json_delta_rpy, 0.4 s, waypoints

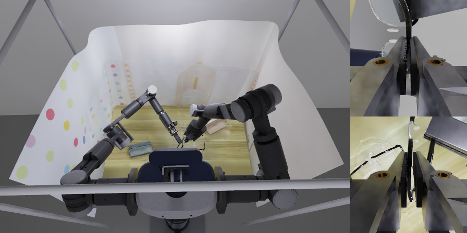R 348 -69 263, 2 28 -96, 50 82 26, 6. L 339 -25 262, -79 -53 -30, -26 -15 95, 3. Camera -167 0 1419, 51 0 -86, -2 -100 -1

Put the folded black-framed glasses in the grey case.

{"right": {"position": {"x": -0.7, "y": -2.3, "z": 1.8}, "rotation": {"roll": -0.6, "pitch": 0.0, "yaw": 0.0}, "grip": 0.28}, "left": {"position": {"x": -0.1, "y": 0.2, "z": -0.8}, "rotation": {"roll": -0.3, "pitch": 0.0, "yaw": -0.2}, "grip": 0.01}}
